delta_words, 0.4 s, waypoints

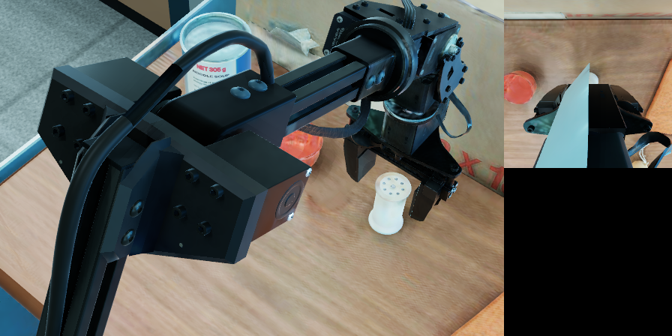R 113 542 407, 0 100 0, 76 0 -65, 49. Camera 596, 0 79 61, 100 0 0

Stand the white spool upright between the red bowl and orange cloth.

R left 3 up 32 near 1 tipaway 1 open 1
